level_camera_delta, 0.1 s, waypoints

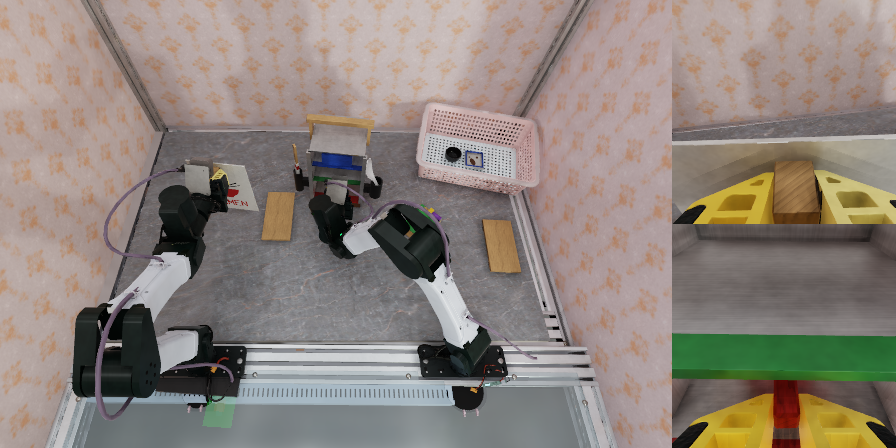R 10 881 630, 11 25 96, 99 -1 -12, 12. L -283 709 551, 13 15 98, 99 0 -13, 18. Camera 939, 1 86 50, 100 -1 0

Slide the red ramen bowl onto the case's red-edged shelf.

R500500500501501501488 L499499500500500500482
